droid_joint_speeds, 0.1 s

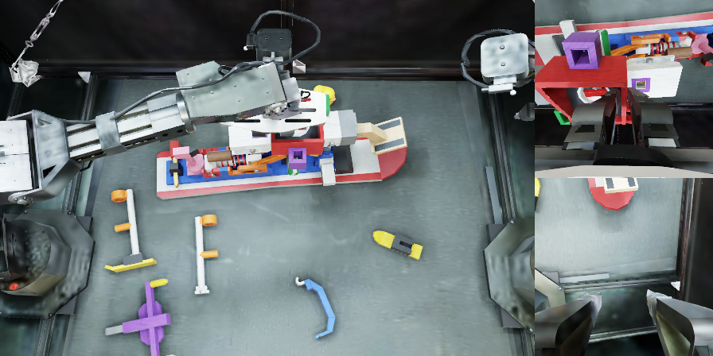R joints -58 -28 17 0 89 -56, 207 -332 286, 19 9 -98, 98 -2 19, 39. L joints 18 24 -26 16 88 -74, 200 21 197, 29 2 -96, -3 100 1, 6. Camera -127 -7 849, 35 5 -94, 3 -100 -4

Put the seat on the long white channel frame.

[0.00, 0.00, 0.00, 0.00, 0.00, 0.00, 0.36, 0.10, -0.14, 0.23, -0.09, -0.30, 0.68, 1.00]
